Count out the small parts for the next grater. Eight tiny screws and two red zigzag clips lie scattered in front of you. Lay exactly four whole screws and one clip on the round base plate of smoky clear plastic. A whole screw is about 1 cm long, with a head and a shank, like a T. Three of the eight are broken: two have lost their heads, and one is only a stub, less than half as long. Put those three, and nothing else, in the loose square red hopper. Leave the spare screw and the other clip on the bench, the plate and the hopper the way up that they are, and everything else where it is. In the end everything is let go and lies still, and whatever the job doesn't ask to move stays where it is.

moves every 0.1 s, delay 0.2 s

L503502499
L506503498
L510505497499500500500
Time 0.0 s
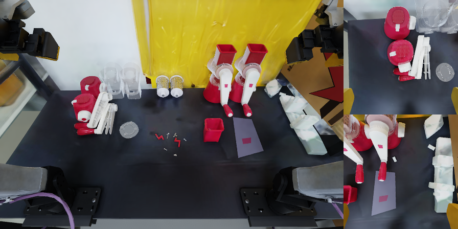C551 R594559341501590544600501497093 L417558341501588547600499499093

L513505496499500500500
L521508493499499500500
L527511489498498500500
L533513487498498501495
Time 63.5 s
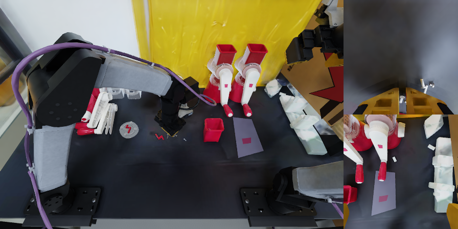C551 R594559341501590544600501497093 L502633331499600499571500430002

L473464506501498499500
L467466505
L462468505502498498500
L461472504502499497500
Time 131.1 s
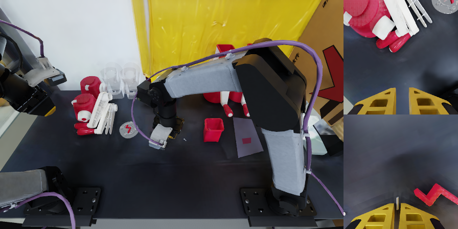C551 R503631327504600496407505537002 L418589322515597519581499442008

R495459514506517507500
R500456515507523508500
R507454515508527509500
R511449517510530510500
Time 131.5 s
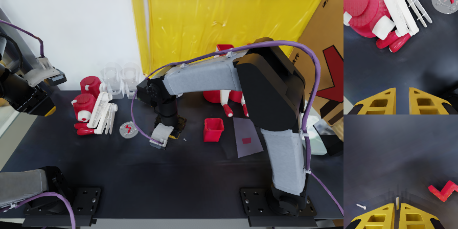C551 R506628324511599491411514543002 L418589322515597519581499442008

R515449516511531511500
R518454513510531510500
R519459512509531509500
R518461513509531509500
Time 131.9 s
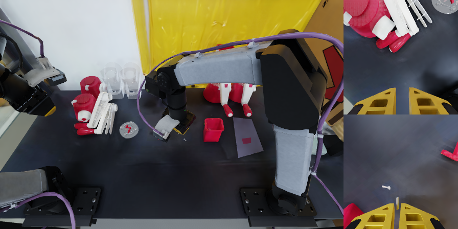C551 R514621326511599491425514565002 L418589322515597519581499442008

R519462513510531509500
R520463513510530509500
R521465513511530509500
R521468514511530508500
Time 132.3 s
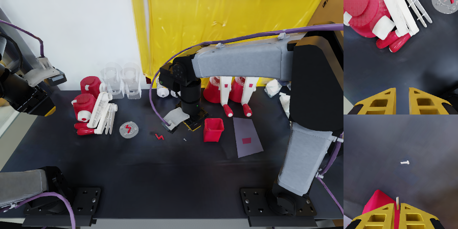C551 R523615326510599490447514583002 L418589322515597519581499442008

R522474514511530508500
R521477514511529508500
R513480514511522508500
R508481516512519509500
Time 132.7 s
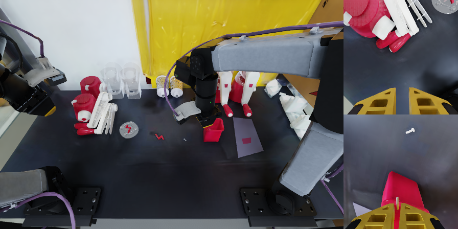C551 R533612326509599488472514595002 L418589322515597519581499442008

R505483516513517509500
R505484517513516509500
R501484519514514509500
R497483522515512510500
